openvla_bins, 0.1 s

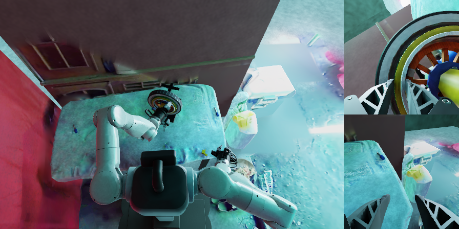R 322 208 1271, 29 -44 85, 94 29 -17, 40. L -19 -77 1301, 49 -67 55, -52 28 80, 16. Camera 1320, 0 -50 -86

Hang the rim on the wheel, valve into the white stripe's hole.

128 128 128 128 128 128 124 129 129 128 129 124 130 1
